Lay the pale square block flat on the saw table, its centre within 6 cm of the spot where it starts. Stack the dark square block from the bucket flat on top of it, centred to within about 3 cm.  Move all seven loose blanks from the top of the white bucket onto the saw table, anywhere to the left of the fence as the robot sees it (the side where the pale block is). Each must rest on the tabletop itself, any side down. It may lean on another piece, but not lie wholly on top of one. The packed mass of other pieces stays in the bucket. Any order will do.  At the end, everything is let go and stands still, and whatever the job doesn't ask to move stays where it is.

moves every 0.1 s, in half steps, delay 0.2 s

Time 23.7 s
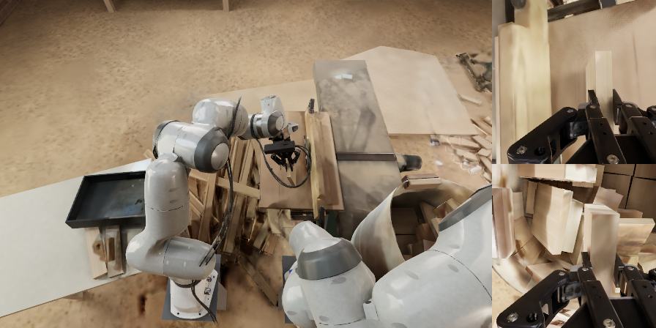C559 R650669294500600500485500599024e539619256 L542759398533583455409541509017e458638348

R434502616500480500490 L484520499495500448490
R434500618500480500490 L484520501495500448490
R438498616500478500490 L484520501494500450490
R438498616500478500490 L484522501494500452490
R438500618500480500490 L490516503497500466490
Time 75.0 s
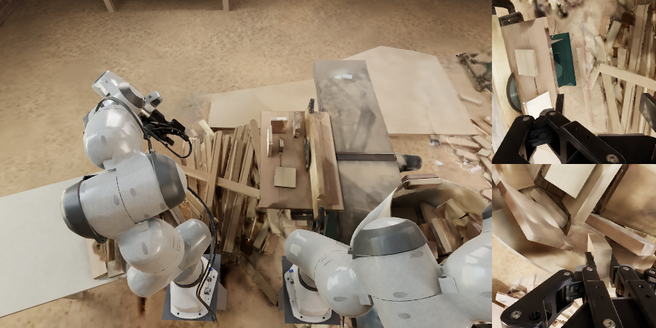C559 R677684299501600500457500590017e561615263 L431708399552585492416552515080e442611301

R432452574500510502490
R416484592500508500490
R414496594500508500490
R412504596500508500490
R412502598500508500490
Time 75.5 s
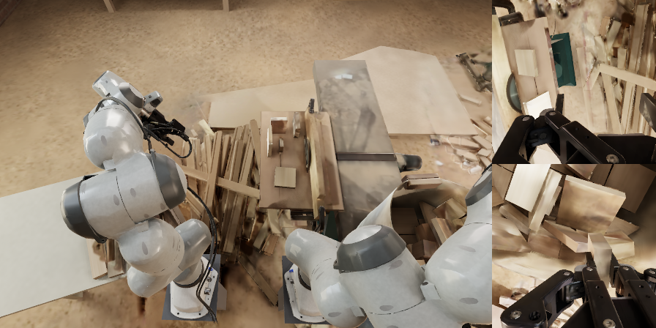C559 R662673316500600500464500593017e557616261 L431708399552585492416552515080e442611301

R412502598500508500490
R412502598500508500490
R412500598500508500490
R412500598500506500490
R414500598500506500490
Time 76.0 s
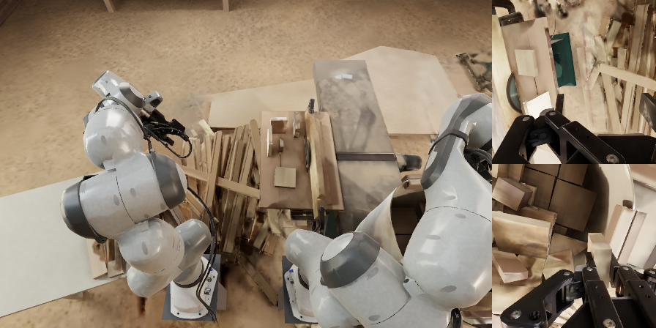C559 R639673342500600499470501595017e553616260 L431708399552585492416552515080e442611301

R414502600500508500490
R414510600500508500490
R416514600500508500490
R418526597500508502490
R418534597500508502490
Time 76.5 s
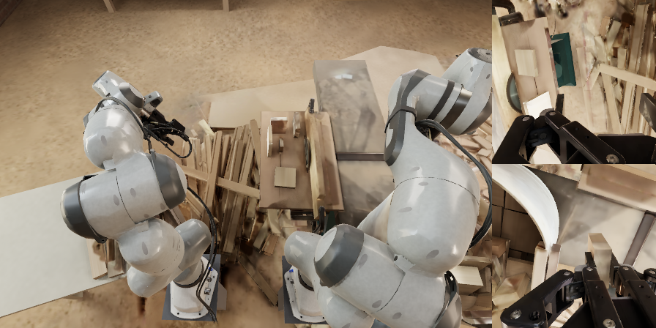C559 R616674368501600499476501597017e553614266 L431708399552585492416552515080e442611301

R420546593500510500490
R422552591500510500490
R425564587500508500490
R429572584500508500490
R431580582502510500490
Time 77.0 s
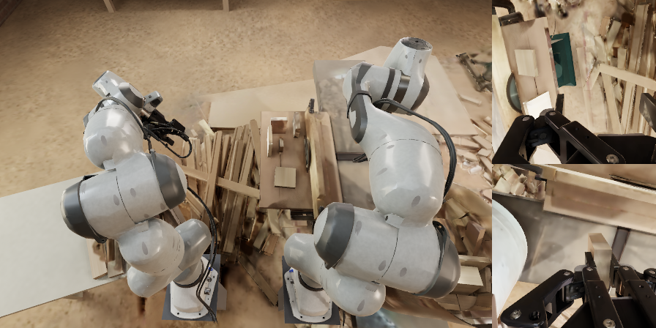C559 R593687394500600499484501599017e555611281 L431708399552585492416552515080e442611301

R433582580502510502490
R435584578500508502490
R435584578500508500490
R433582580500510500490
R435582578500510500490
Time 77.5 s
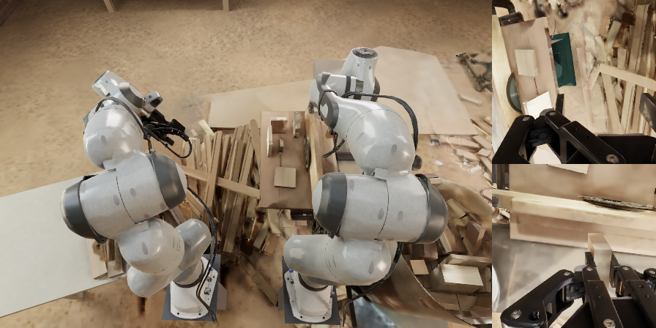C559 R575709415500600500491500600017e556612300 L431708399552585492416552515080e442611301

R440588575500508500490
R442594573500508500490
R453606560500506500490
R459612554500506500490
R471620539
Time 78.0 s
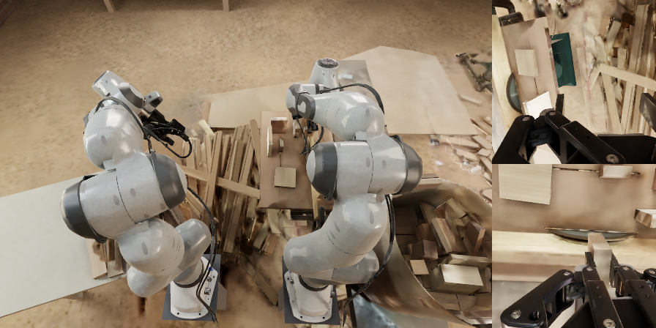C559 R559733432500600500498500600017e557619323 L431708399552585492416552515080e442611301

R479626530
R491616517
R499604512
R501568506
R500542504
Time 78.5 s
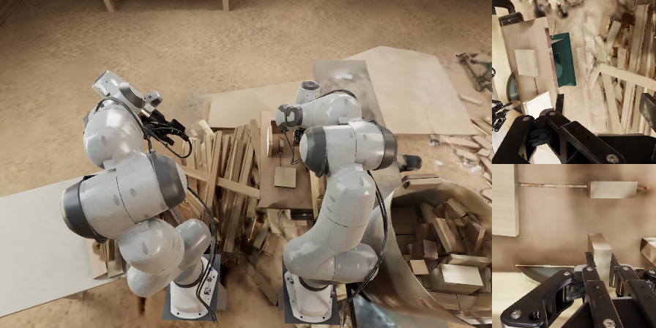C559 R554761438500600500500500600017e557629340 L431708399552585492416552515080e442611301

R500514502
R502504502
hold
hold
hold
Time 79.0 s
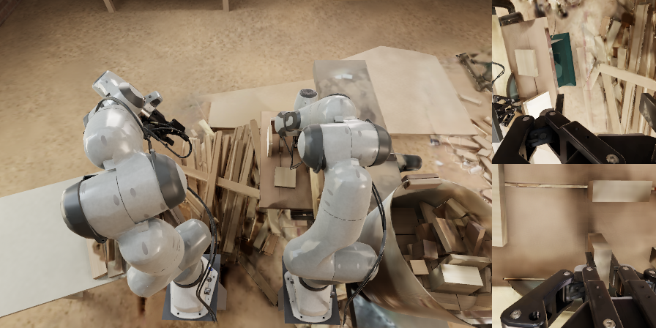C559 R554769439500600500500500600017e557633345 L431708399552585492416552515080e442611301

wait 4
R500506500
R500512500500502500490
R500514500
R500512500
R500510500
R500510500
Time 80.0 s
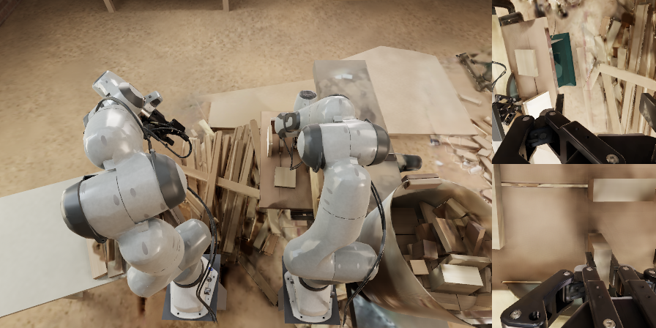C559 R554771439500600499501501600017e556634346 L431708399552585492416552515080e442611301

R500506502
hold
R500500500500500500522
R500500500500500500522
R500500500500500500522
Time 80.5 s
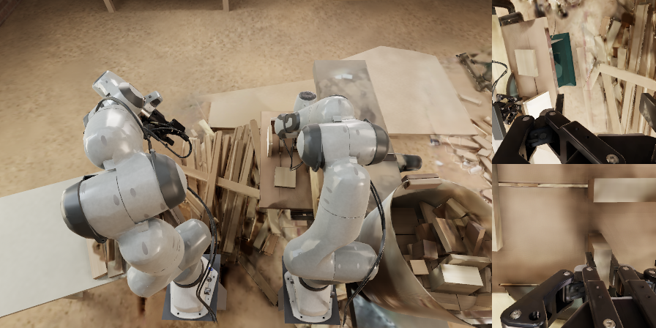C559 R554772439500600500501500600017e556635346 L431708399552585492416552515080e442611301

R500500500500500500514
R500500500500500500505
hold
hold
R500484500
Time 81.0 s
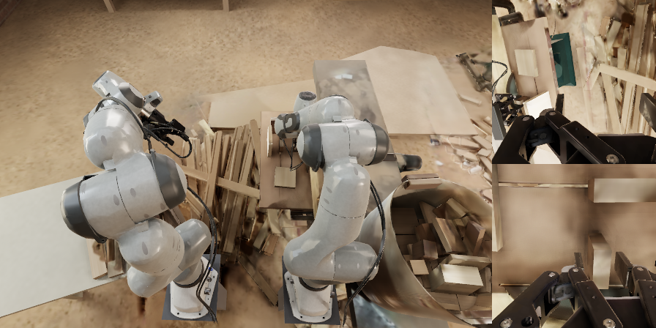C559 R554772439500600500501500600039e556634346 L431708399552585492416552515080e442611301

R500470500
R500430498
R498404496
R505376486500496500500
R512370477500492500500
R529376459502484498500
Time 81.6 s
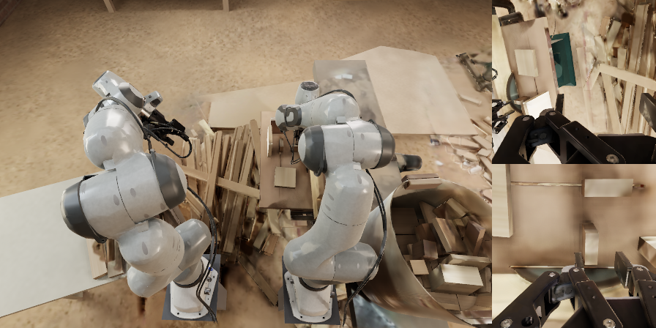C559 R554757439501600500501500600038e556628338 L431708399552585492416552515080e442611301

R540384448504476498500
R554398433506470495500
R562404424507464493500
R565410420507462493500
R563412418507462493500
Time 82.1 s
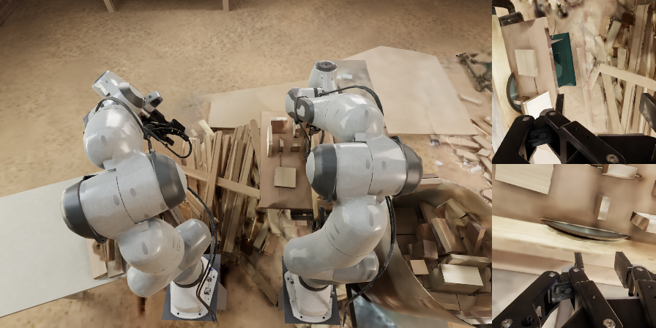C559 R566723426504600505476496597038e556615311 L431708399552585492416552515080e442611301

R565412420507460493500
R565412420507460493500
R565414420507460493500
R565414420507460493500
R567420418507462493500
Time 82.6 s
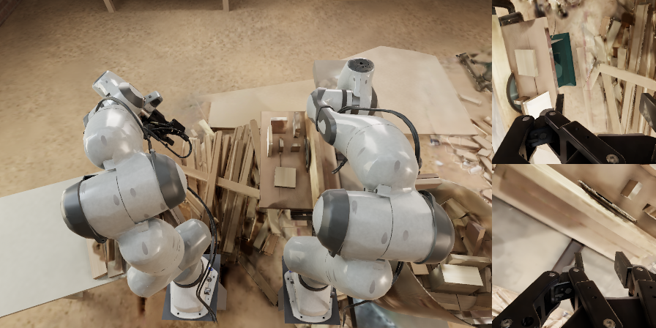C559 R583699406507599515443492582038e555612281 L431708399552585492416552515080e442611301

R571424414507462493500
R574438407507464493500
R576446405508466495500
R580462401506468495500
R584470400506468495500
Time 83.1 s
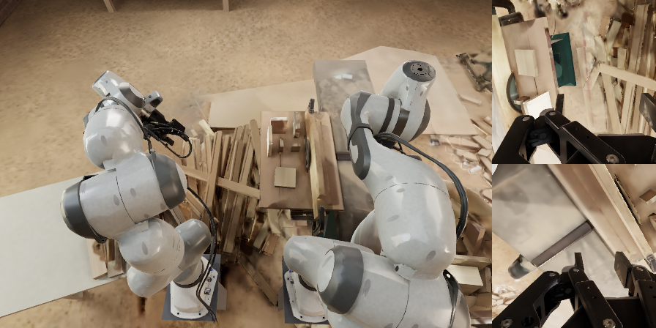C559 R603680384507597524418491557038e554618256 L431708399552585492416552515080e442611301

R583484398505470494500
R585494398506474495500
R583504396506476495500
R585506398506474495500
R585506398504474496500
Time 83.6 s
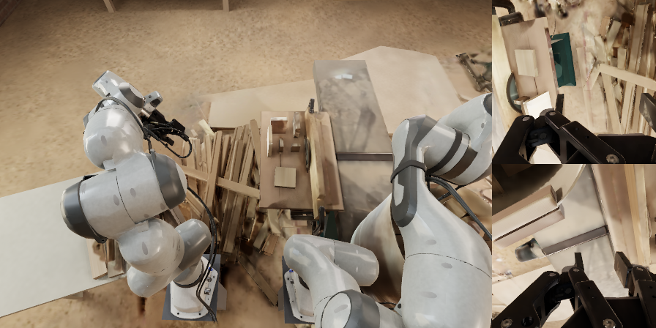C559 R623676360504595530407493536038e554626240 L431708399552585492416552515080e442611301

R585504398504476496500
R586504400504476496500
R585506398506476495500
R585506398506476497500
R586504400506476497500
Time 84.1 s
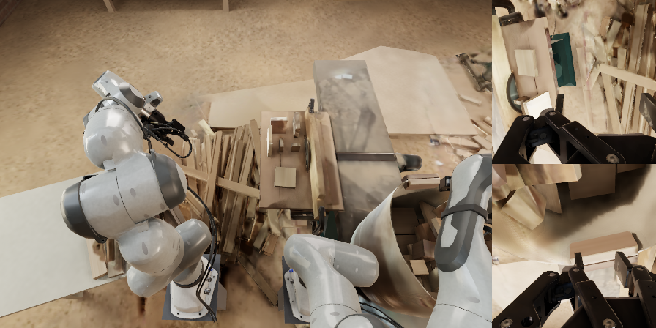C559 R646678333501594535401496515038e556634231 L431708399552585492416552515080e442611301

R584508406504476496500
R583514410504476496500
R559536441504482498500
R541554468502488500500
R516554497500494498500
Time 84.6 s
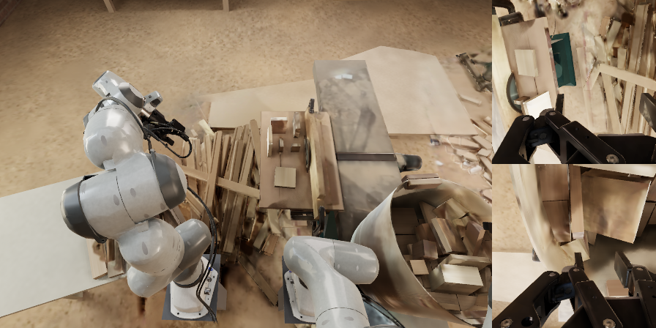C559 R668681308497592538400499494038e564639228 L431708399552585492416552515080e442611301

R506540505
R498516504
R498504500
R498496500
R498496500
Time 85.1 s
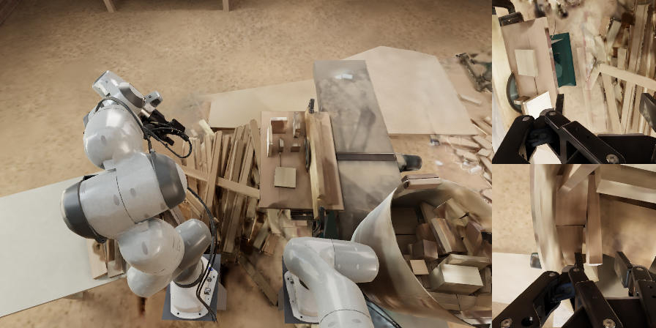C559 R672691307496592538400499490038e568641226 L431708399552585492416552515080e442611301

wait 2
R497514508
R497530514
R498548522
R500552524502500498500
R500544522
R499534516
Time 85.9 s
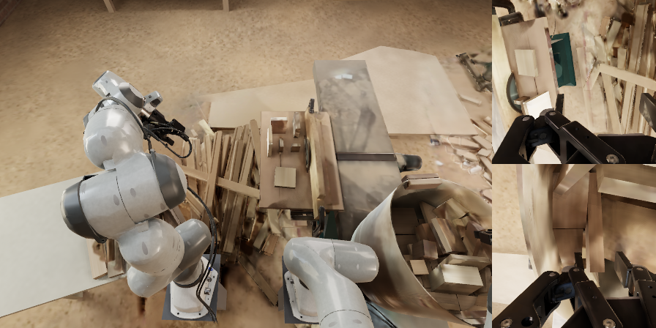C559 R671698310496592538401499490038e568642226 L431708399552585492416552515080e442611301

R501516508500500500462
R502504504500500500462
R502500502500500500465
R502500500500500500474
R502500500500500500483
